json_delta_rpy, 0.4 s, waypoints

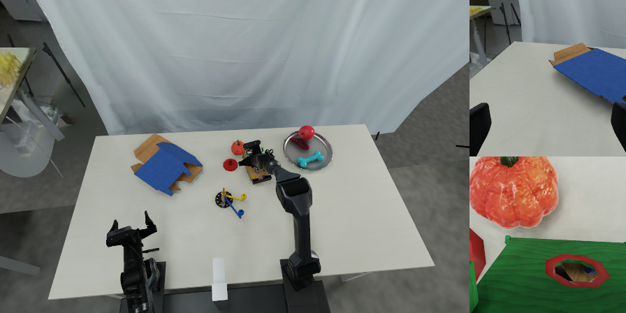R 518 -139 33, 56 16 -81, 28 -96 0, 0. L 170 334 171, 92 30 -25, 31 -95 -2, 100. Camera -149 -11 1054, 56 -4 -83, -3 -100 3

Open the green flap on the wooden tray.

{"right": {"position": {"x": -1.1, "y": -1.7, "z": -3.2}, "rotation": {"roll": -6.3, "pitch": 19.5, "yaw": -1.0}}, "left": {"position": {"x": 0.0, "y": 0.0, "z": 0.1}}}
